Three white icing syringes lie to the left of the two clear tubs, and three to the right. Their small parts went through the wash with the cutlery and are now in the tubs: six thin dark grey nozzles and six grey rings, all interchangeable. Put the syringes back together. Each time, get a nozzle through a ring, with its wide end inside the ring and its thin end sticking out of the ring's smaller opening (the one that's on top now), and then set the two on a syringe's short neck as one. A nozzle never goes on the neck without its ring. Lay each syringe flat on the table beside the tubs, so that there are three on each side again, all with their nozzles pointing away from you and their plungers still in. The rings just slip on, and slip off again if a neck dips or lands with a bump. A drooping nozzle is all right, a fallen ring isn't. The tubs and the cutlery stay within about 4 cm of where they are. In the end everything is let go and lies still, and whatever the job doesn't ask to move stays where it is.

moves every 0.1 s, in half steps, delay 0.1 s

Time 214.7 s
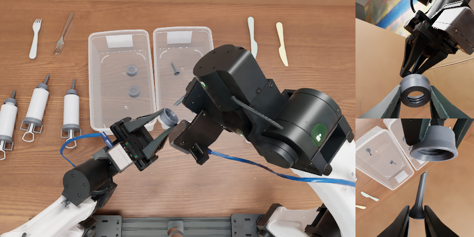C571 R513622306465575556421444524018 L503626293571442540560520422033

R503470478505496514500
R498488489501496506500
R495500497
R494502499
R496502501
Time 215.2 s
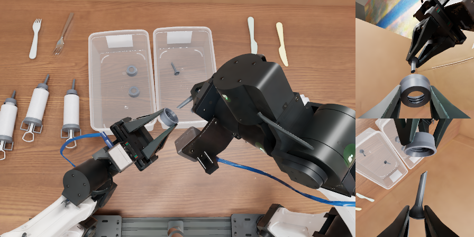C571 R515617302459570558425438522018 L503626293571442540560520422033

hold
hold
hold
hold
hold
hold
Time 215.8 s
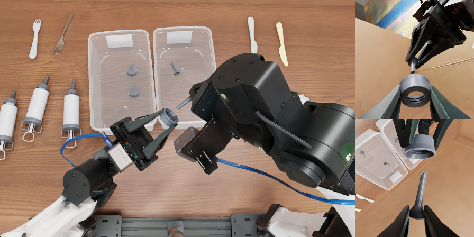C571 R514618302459571558425438522018 L503626293571442540560520422033

hold
R502496500
hold
hold
hold
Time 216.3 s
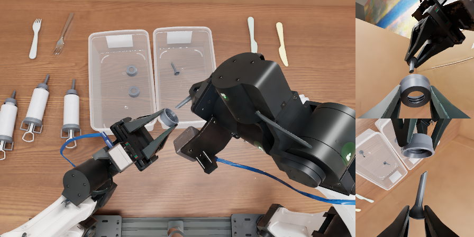C571 R514617303458570558425438522018 L504626293572443540559520422033

hold
R499502498501500496500
R497504497504500493500
R494504499507498489500
R498506501507500487500
R500506502508500485500
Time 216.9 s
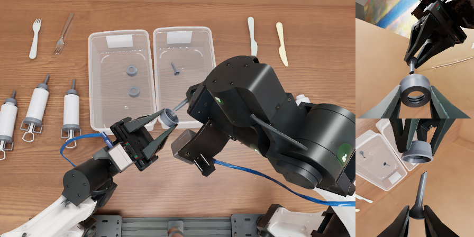C571 R512618302459571557423439520018 L504626293572443540559520422033

R501504502510500486500
R501502502510500486500
R501502502510502484500
R499502504510502484500
R499504506512502486500
